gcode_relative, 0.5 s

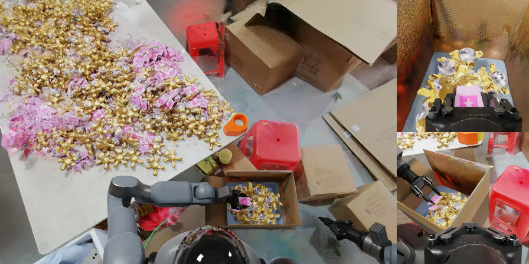R 199 -479 404, 46 46 -75, 57 -81 -15, 0. L 288 -216 191, 3 -76 -65, -99 -12 10, 49. Camera 78 20 1470, 42 2 -91, 5 -100 0

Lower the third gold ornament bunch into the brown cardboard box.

T2 G91 G1 X-0.2 Y-0.5 Z0.2 A0.0 B0.0 C0.0 S6.6
